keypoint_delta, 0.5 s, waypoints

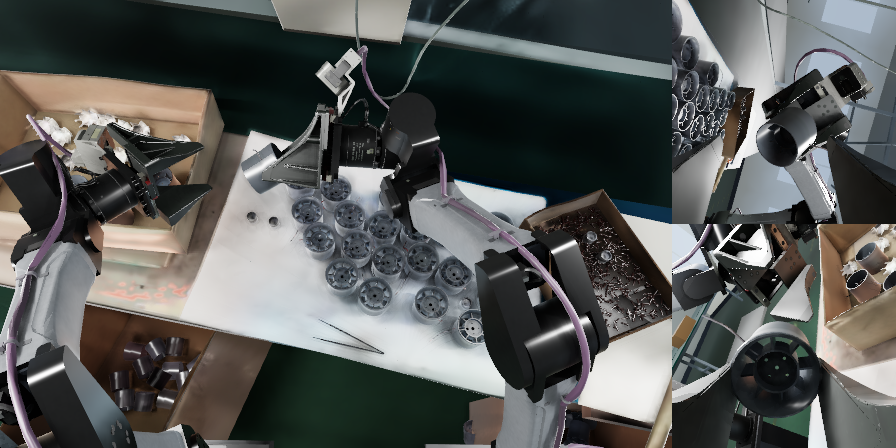R -87 574 343, -100 -6 4, -2 74 67, 55. L -198 583 346, 68 23 70, 6 -96 26, 77. Camera 814, 0 91 41, 100 0 0

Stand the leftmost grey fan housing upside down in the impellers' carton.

R506497487515468565503460508 L530491490500475494551469461
